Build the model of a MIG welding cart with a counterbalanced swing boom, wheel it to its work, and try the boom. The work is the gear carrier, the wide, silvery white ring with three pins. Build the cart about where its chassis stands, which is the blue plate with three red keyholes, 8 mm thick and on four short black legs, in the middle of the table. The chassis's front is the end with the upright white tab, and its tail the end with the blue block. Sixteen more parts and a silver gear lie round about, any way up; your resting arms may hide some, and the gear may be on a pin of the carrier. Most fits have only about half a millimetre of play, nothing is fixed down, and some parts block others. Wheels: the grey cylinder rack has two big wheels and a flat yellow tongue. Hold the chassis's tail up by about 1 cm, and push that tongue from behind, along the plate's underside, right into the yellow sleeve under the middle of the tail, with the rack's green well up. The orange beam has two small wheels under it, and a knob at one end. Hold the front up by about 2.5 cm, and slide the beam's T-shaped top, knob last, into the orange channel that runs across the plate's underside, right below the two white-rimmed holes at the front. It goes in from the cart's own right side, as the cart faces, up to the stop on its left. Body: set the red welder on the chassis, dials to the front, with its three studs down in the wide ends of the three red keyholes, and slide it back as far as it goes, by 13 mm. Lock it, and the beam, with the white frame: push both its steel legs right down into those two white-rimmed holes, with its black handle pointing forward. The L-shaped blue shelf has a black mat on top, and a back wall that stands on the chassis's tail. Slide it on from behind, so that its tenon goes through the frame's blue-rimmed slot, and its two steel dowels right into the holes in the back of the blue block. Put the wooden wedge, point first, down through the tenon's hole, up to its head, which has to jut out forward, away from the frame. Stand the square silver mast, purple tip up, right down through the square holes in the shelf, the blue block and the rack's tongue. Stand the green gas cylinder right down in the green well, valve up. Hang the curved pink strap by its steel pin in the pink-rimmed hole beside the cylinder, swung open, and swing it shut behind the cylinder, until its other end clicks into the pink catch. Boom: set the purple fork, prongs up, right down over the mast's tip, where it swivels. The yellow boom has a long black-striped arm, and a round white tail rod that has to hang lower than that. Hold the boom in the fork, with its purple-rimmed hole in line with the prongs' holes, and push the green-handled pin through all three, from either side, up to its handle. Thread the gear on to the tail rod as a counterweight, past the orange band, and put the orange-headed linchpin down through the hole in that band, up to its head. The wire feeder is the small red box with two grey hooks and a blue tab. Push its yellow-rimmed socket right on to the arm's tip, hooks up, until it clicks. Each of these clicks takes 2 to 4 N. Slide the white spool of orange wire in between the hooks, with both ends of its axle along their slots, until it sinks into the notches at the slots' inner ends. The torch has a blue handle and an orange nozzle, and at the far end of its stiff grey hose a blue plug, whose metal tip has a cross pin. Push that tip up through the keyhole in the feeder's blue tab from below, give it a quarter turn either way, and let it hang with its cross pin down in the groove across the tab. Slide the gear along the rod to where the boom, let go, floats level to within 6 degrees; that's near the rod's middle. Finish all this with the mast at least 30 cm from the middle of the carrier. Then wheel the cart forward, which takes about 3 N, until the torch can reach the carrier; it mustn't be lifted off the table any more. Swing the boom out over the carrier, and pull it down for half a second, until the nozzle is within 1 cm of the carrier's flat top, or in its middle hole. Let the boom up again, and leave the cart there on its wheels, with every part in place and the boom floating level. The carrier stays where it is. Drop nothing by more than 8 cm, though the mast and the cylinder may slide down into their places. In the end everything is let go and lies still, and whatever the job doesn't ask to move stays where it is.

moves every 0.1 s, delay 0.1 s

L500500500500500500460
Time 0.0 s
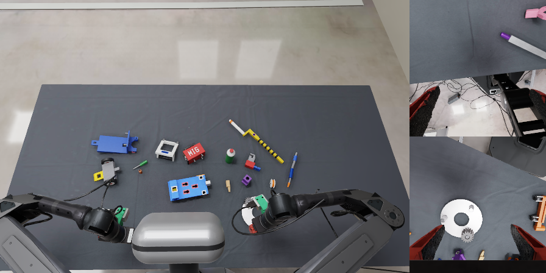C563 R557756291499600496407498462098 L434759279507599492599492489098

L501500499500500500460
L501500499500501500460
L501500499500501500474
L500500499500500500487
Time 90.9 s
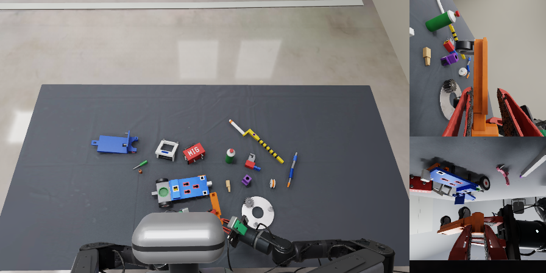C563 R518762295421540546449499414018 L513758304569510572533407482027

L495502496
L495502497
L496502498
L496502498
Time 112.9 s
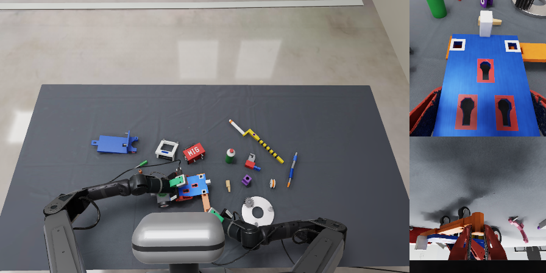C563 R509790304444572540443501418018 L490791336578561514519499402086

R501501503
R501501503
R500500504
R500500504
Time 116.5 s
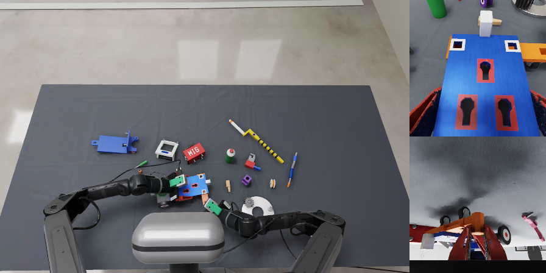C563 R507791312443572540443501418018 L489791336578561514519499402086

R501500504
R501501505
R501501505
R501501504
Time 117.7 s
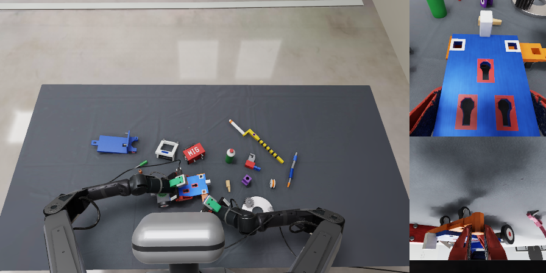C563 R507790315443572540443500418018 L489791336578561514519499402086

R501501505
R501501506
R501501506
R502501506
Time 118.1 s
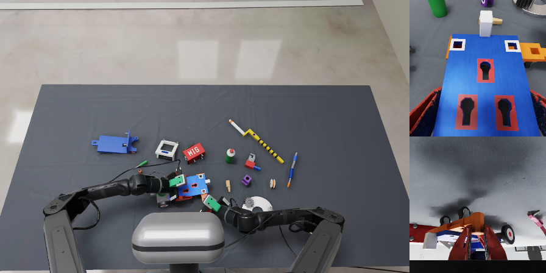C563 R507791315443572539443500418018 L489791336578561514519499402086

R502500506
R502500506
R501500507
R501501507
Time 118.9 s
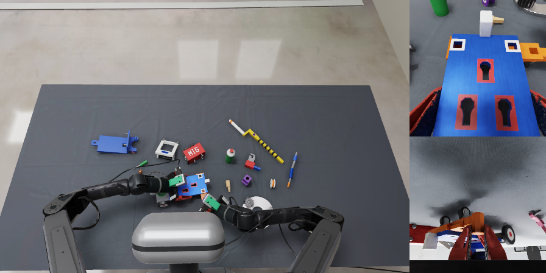C563 R506791316443573539444500417018 L489791336577562514520499402086

R502500509 L502499498
R502500510 L502499498
R502500510 L502499498
R502500509 L502499499
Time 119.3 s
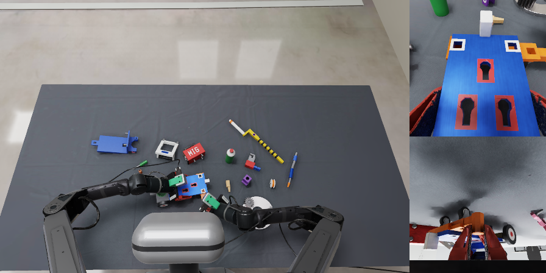C563 R506791317443573539444500417018 L489791336577562514519499402086

R502500509 L502499499
R502500509 L502499499
R502500508
R501501504 L498501503
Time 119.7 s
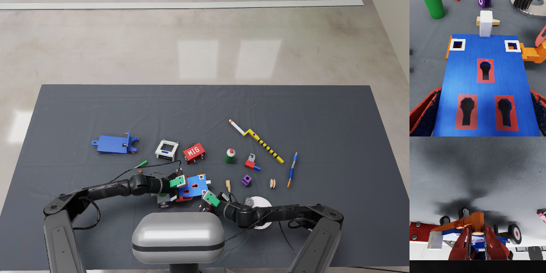C563 R506791320444572540443501418018 L490791335578561513518499402086

R500500503 L497501504
R500500504 L497500504
R500500504 L497500504
R500501503 L497501504
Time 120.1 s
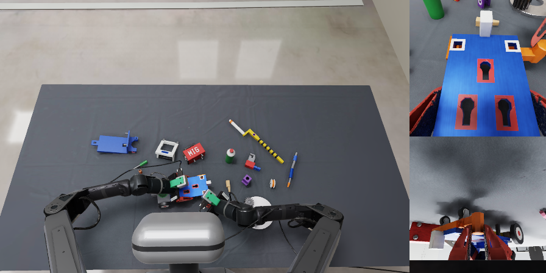C563 R506791321444572540443501418018 L490791335578561513518499402086

R500501503 L497501503
R500500503 L497501503
R500500503 L498500502
R500500504 L498500502
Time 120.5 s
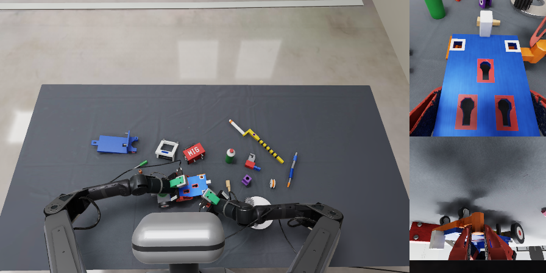C563 R506791322444572540443501418018 L490791335578561514518499402086

R500501504 L498500501
R500500504
R501501504
R501500505
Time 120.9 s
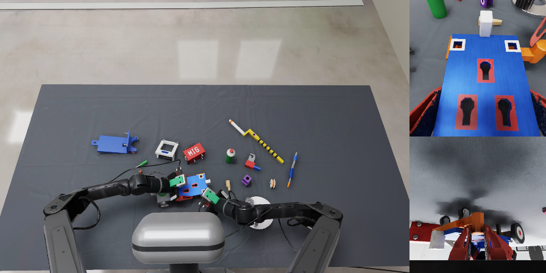C563 R505791322443572540443500418018 L489791336578561514518499402086

R501501505
R501501505
R501501505
R502501505
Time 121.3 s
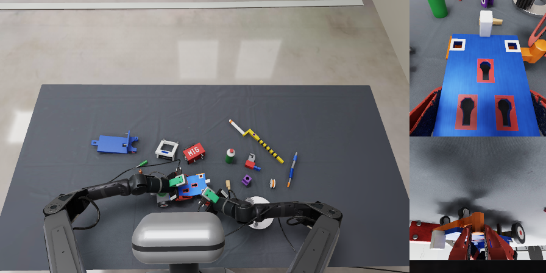C563 R505791323443572540443500418018 L489791336578561514519499402086

R502501505
R502500504
R502500504
R502500504
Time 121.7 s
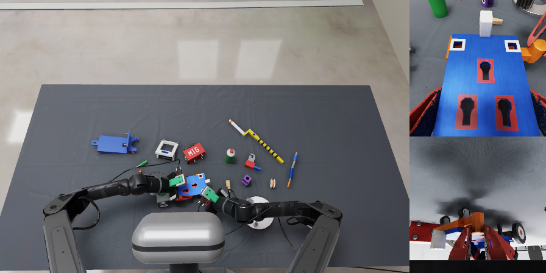C563 R505791324443572539443500418018 L489791336578561514519499402086

R502500504
R502500504
R502501503
R502500503
R502500503
R501500503
hold
R501500502 L501500498
R501500502 L501500499
L502500498
R501500501501500500517 L502500498
R501500501501500500517 L502500499
R500500500500500500514 L501500498
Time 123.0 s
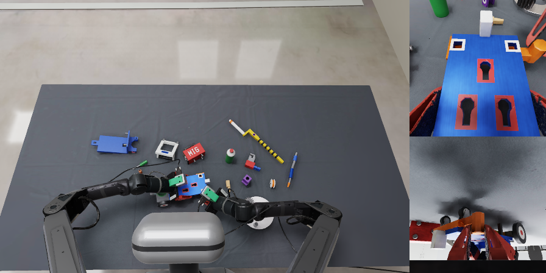C563 R505791324443572540443500418019 L489791336578561515519499402086

R500501498
hold
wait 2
R502498497
R504495496
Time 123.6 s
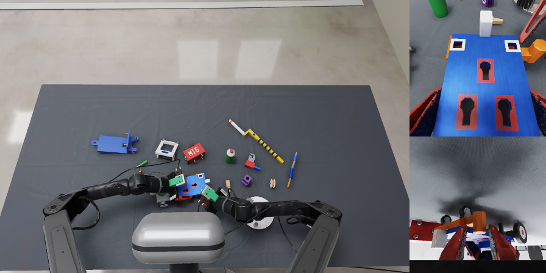C563 R505791324443572540443501418032 L489791336578561514519499402086

R505494495
R505494496 L499502502
R503494496 L498503503
R502494495 L496503504
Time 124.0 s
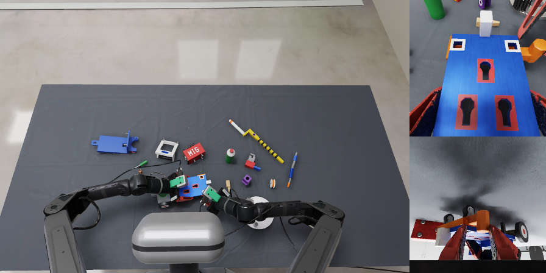C563 R507789324444572540443501418033 L490791335578561513518498402086

R502494495 L495504505
R502495495 L495505505501499502490
R502496495 L494505506
R502497495 L493505506501498502490
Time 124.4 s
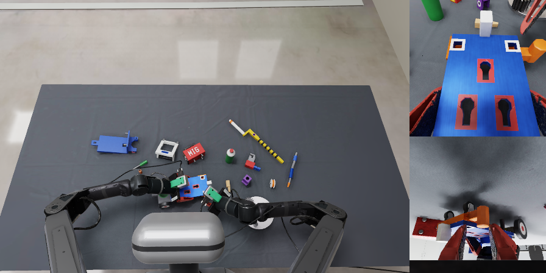C563 R508787323444572541443502418033 L491791335579560513517499401086

R502497494 L493505506500498503490
R502497494 L493505505
R499497493 L493504505
R497498493 L494503506
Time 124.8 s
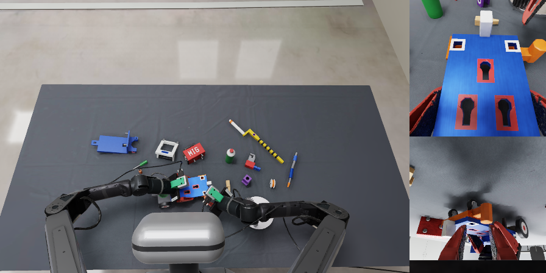C563 R509787324445572541442502418033 L491792335578561513517499401086

R497498492 L494504506
R498498492 L495504505
R498497492 L496504503
R498497492 L497503501
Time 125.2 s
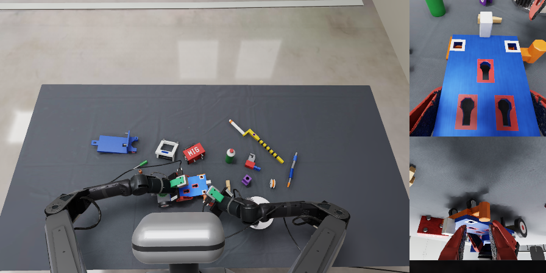C563 R510786324445572542442503418033 L490792336577562514518499402086

R498497492 L498504501
R498498491 L497504501500500502490
R498498491 L498505501
R498498491 L498505500
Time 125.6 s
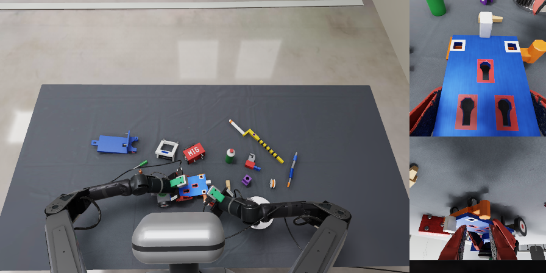C563 R510785323445572542442503418033 L490792336577562514518500402086

R498498492 L498505500
R498499492 L498505500
R497499492 L498504500
R497500492 L498505500
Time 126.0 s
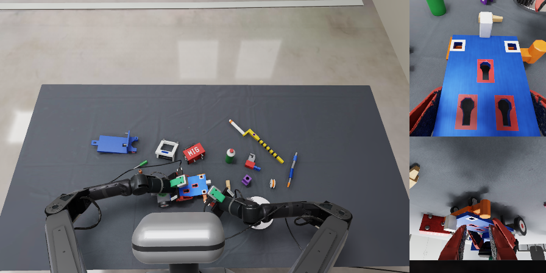C563 R511785323445572542442503418033 L490792336577562514518500402086

R496500492498498502500 L498504500
R496500492498498502500 L498504500
R497500494 L498504500
R498500496 L498504500
R499500498 L497504499
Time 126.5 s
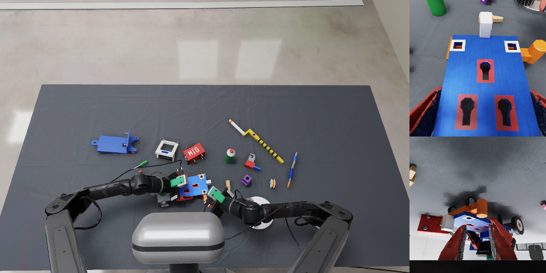C563 R510784322444572541443502418033 L490792336577562514518500402086

L498503499
L498503499
L498503499
L498502499
L498502499
L498502499
L498502499
L498502499
L498502499
L498502499
L498502500
L499502500
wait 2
L500501499500500500514
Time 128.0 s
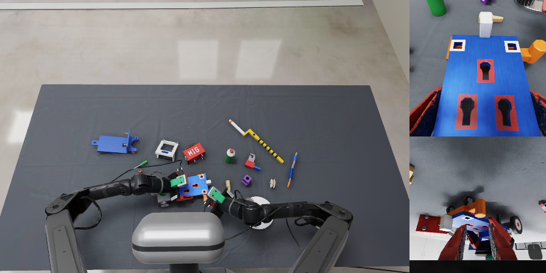C563 R510784322443572540443501418033 L490792336577562514518500402086

L500501499500500500511
L500501499500500500510
hold
hold
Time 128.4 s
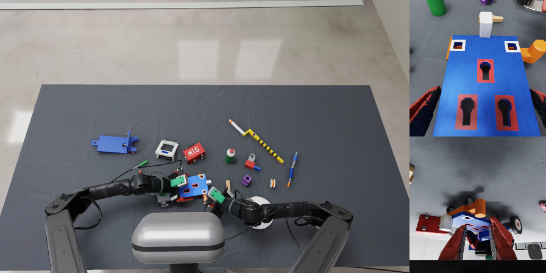C563 R510784322443572540443501418033 L490792336577562514518500402096

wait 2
L497493500
L494487500
L492476499
L486469501500499502500
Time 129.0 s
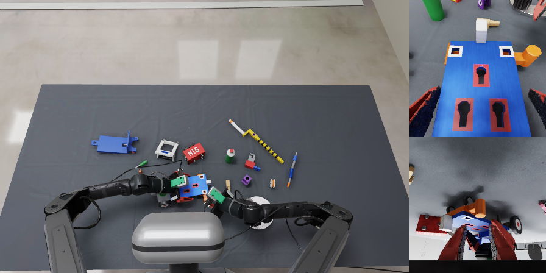C563 R510784322443572540443501418033 L490789335578562513517500401096

L488460502500499502478
L491454503501500501478
L494458504502500500480
L496465504502500500491
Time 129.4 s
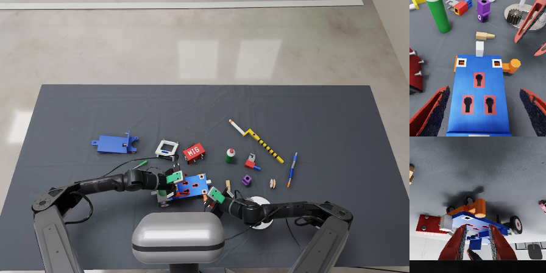C563 R510784322443572540443501418033 L487777334577563513518499402076

L497480503
L498491502
L498499500
L498500499
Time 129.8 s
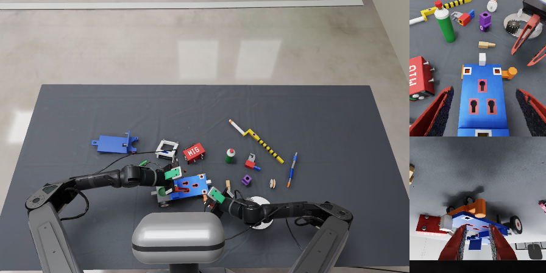C563 R510784322443572540443501418033 L487768336577562514517501402068

L498501499
hold
hold
hold
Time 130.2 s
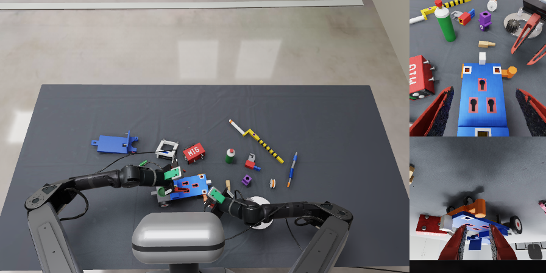C563 R510784322443572540443501418033 L486768336577563514518501402068

hold
L500503506499498502500
L499512521498495505500
L499522539497491510500
L501529552496488513500
L504528555496487514500
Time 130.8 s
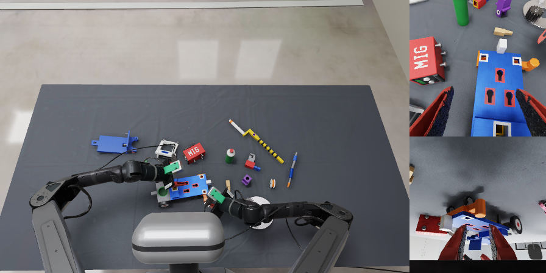C563 R510784322443572540443501418033 L483775346568571519528498404068

L504526553496486514500
L505521546496486513500
L506514535497489510500
L508506521498494506500
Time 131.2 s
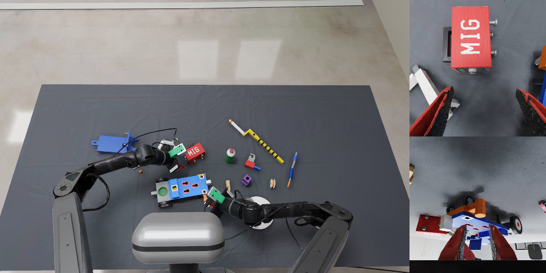C563 R510784322443572540443501418033 L479786364550583525547498412068

L508501508
L506499502
L503499501
L502499501
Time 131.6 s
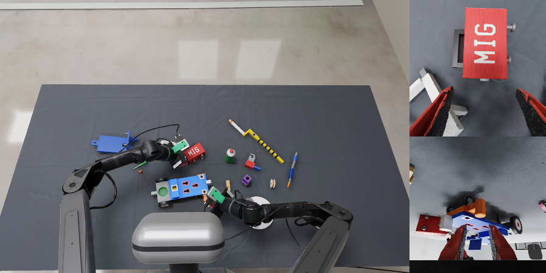C563 R510784322443572540443501418033 L481787369544586526552499414068

L502499501
L502499501
hold
hold
hold
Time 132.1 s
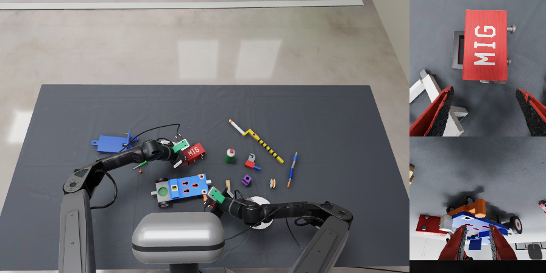C563 R510784322443572540443501418033 L481787369544586526552500414068

hold
L503505502
L506510503500501501500
L509514503
L509512500
L509514499
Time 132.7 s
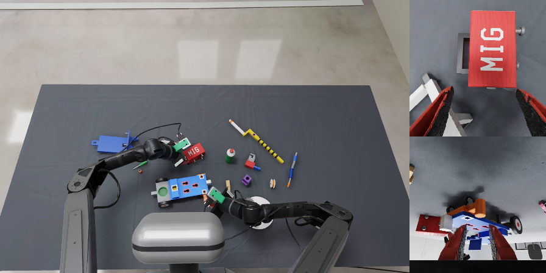C563 R510784322443572540443501418033 L482789372542587526552501414068

L508514501
L509516502
L509513500
L507510499
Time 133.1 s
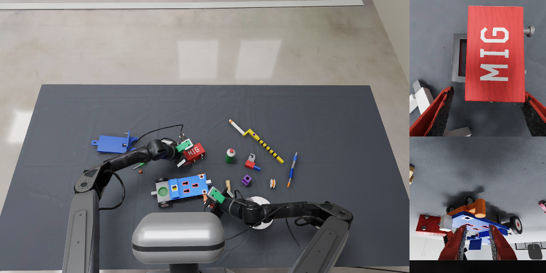C563 R510784322443572540443501418033 L484794373542587526551501414068

L505508499
L503505499
L502503498
L502502498500501499460
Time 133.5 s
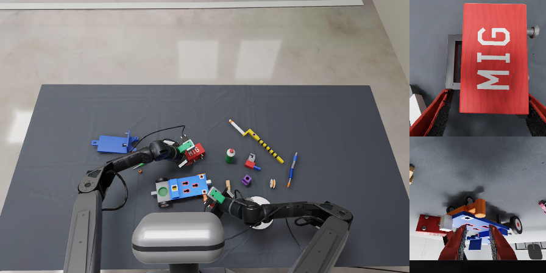C563 R510784322443572540443501418033 L485796373542587526551501414068

L501502499500500500460
L500502499500500500460
L500502499500500500460
L500502499500500500460
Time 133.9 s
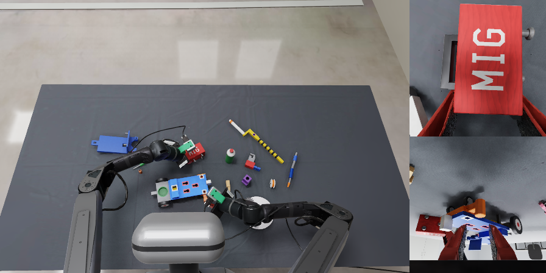C563 R510784322443572540443501418033 L486796373543587526551500414052

L500502499500500500460
L500497499
L500493499
L498482500
L500472500
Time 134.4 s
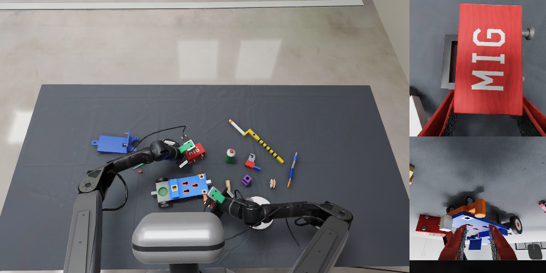C563 R510784322443572540443501418033 L486796373542587526551501414052

L499462504
L498457508
L498468508
L498482507
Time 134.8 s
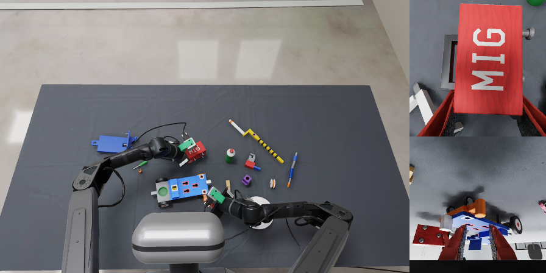C563 R510784322443572540443501418033 L487786371542587524550500414052

L498492504
L499494503
L500493503
L500493503
L500494503
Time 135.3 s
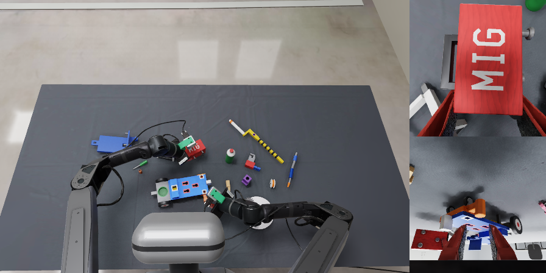C563 R510784322443572540443501418033 L486784372542587525551500414052

L500496502
L500498500
hold
hold
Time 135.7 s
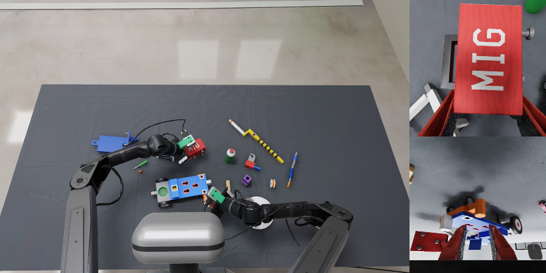C563 R510784322443572540443501418033 L486783372542587525551500414052

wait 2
L496497497500502498490
L492495494501503497490
L487494493501503497490
L485494493501503497490
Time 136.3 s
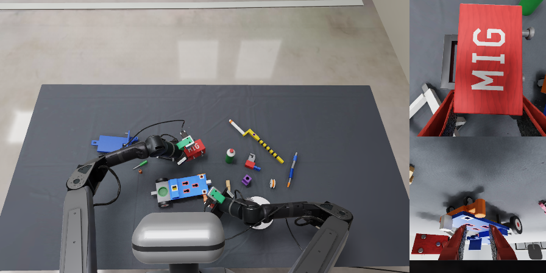C563 R510784322443572540443501418033 L486782370546585524548499412052

L486494493501503496490
L487494491502504495490
L487494490502504495490
L486495490501504495490
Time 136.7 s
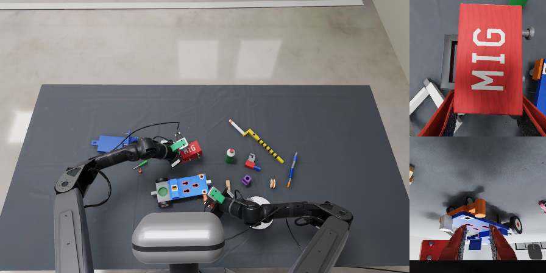C563 R510784322443572540443501418033 L482778367553582524543498410052

L486497490500504496490
L489498491500503497490
R499499499500499500506 L491498490501503496490
R499498499500497501506 L492497488501504494490
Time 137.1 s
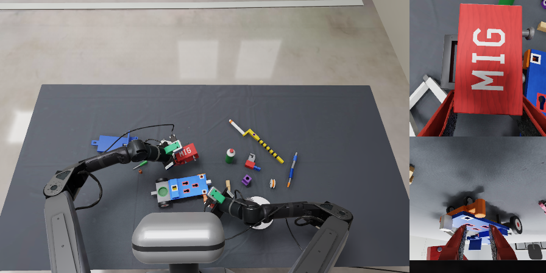C563 R510784322443572540443501418033 L478776364558579522539497408052

R498497499501496501500 L491498486501505494490
R500498501501496501500 L489498487501504494490
R500497501501496501500 L490498487500504494490
R501496502501495502511 L491498486500505494490
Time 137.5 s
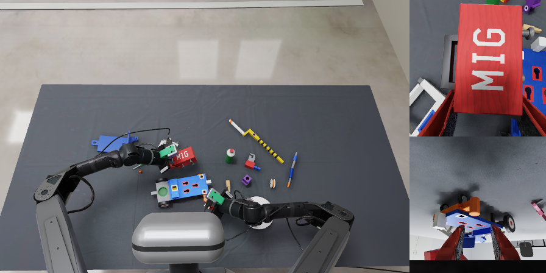C563 R509783320439570537449500414039 L476773358567572519531497405052

R500496501501494502511 L492498486501505494490
R500496502502494502507 L493498485501504494490
R499495501502493502500 L492498485501504494490
R500496502501495502500 L493499488500504495490
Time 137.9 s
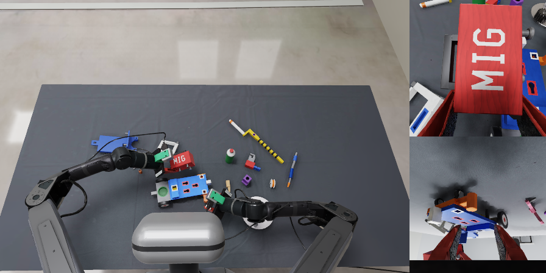C563 R508782319433568531457500409049 L474771353574566515523497403052

R501496503501495502511 L494499488500504495490
R500496501501493502511 L496498487500505494490
R500495501502492503507 L496498484500505493490
R499494502502492503500 L495499484500505493490
